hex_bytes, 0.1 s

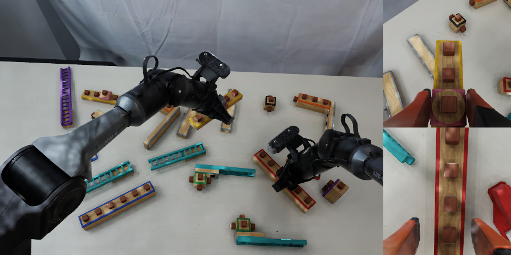R 242 699 321, -15 97 18, 80 1 60, 44. L 64 577 457, 49 75 44, 67 0 -75, 30. Camera 758, 0 83 55, 100 0 0

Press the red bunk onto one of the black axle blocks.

7FF7FC80E8008008008AA800800800800800800FFF
